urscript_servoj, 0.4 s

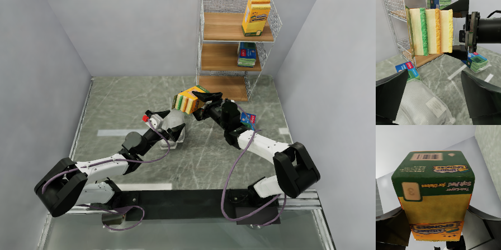R joints 30 81 41 34 -6 109, 360 -40 262, 81 58 -10, -28 22 -94, 66. L joints -44 71 21 61 1 0, 278 41 243, 70 -68 20, -70 -72 0, 84. Camera -173 4 951, 51 -2 -86, -2 -100 1
servoj([0.5224, 1.4167, 0.7142, 0.5928, -0.0998, 1.9050]) # right
rq_move(55) # right
servoj([-0.7697, 1.2314, 0.3713, 1.0614, 0.0197, -0.0037]) # left
rq_move(3) # left

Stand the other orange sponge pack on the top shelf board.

servoj([0.5257, 1.4177, 0.7076, 0.6191, -0.0990, 1.9077]) # right
rq_move(104) # right
servoj([-0.7770, 1.2395, 0.3813, 1.1040, -0.0060, -0.0018]) # left
rq_move(0) # left
